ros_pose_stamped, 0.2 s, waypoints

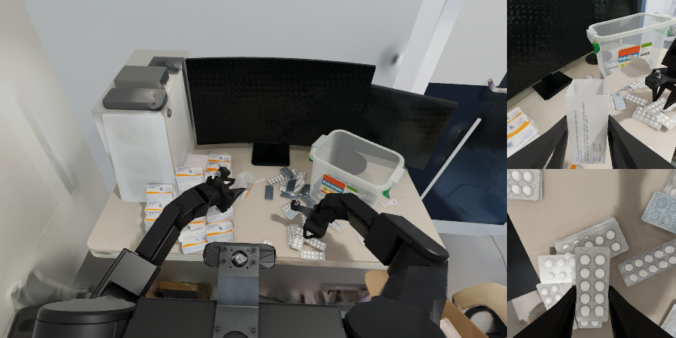R 519 -197 46, 9 28 -95, 92 -38 -3, 33. L 552 45 230, 68 -68 -26, -73 -67 -16, 39. Camera -124 -22 945, 73 2 -69, 4 -100 1
right_pose: {position: {x: 0.5189, y: -0.1970, z: 0.0464}, orientation: {x: -0.824, y: -0.547, z: -0.118, w: 0.094}}
right_gripper: {position: 0.0326}
left_pose: {position: {x: 0.5523, y: 0.0446, z: 0.2303}, orientation: {x: 0.707, y: -0.363, z: 0.578, w: 0.184}}
left_gripper: {position: 0.0390}

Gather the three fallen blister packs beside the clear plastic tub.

right_pose: {position: {x: 0.5274, y: -0.2385, z: 0.0574}, orientation: {x: -0.834, y: -0.529, z: -0.132, w: 0.084}}
right_gripper: {position: 0.0278}
left_pose: {position: {x: 0.5523, y: 0.0446, z: 0.2301}, orientation: {x: 0.707, y: -0.363, z: 0.578, w: 0.184}}
left_gripper: {position: 0.0367}
